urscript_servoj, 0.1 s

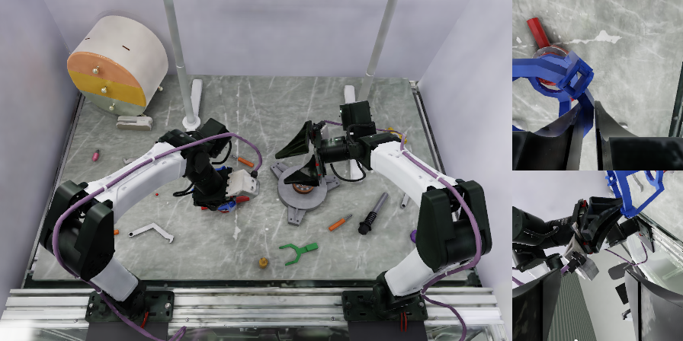R joints 15 92 61 -21 -63 63, 276 -57 210, 3 94 -35, -39 -31 -87, 69. L joints -35 90 69 -58 21 58, 224 109 109, -8 -41 -91, -100 9 5, 11. Camera -175 42 954, 51 -4 -86, -1 -100 4
servoj([0.2640, 1.6011, 1.0702, -0.3747, -1.1081, 1.1064]) # right
rq_move(59) # right
servoj([-0.6054, 1.5729, 1.1961, -1.0115, 0.3703, 1.0057]) # left
rq_move(224) # left

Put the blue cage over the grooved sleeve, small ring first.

rq_move(57) # right
servoj([-0.6687, 1.6526, 1.2787, -1.0357, 0.2860, 0.9436]) # left
rq_move(255) # left
